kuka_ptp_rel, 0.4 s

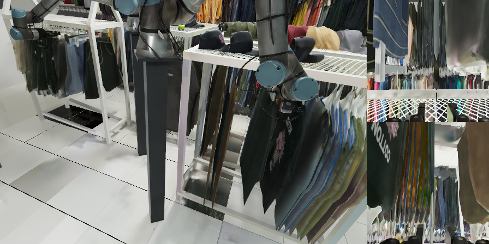R joints 35 -35 106 -117 -32 -139, 555 -511 -127, 49 79 -37, -85 52 0, 30. L joints 247 -11 44 -44 -164 169, -587 736 -82, 63 78 -5, -78 63 0, 30. Camera -152 -1201 197, 29 81 -51, 95 -29 7

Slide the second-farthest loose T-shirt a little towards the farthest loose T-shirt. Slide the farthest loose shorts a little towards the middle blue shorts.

R: PTP_REL {A1 2.22, A2 2.88, A3 -0.60, A4 -5.35, A5 0.60, A6 3.18}
L: PTP_REL {A1 -0.90, A2 2.98, A3 1.66, A4 -10.90, A5 -0.58, A6 -5.96}
L: GRIP(29.7)
